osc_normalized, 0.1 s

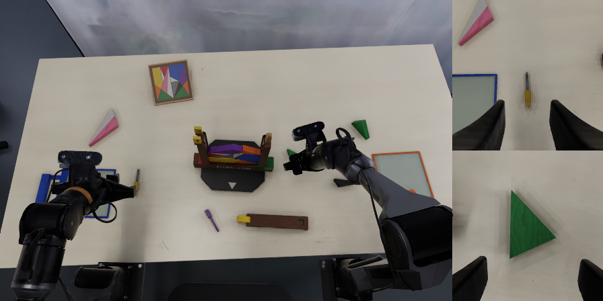R 302 -222 67, 24 6 -97, 23 -97 0, 70. L 218 274 232, 58 0 -82, -7 -100 -4, 33. Camera 7 6 907, 37 0 -93, -3 -100 -1

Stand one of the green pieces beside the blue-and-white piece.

[0.015, 0.006, -0.047, 0.000, 0.000, 0.000, -0.44, 0.000, 0.000, 0.000, 0.000, 0.000, 0.000, 0.31]
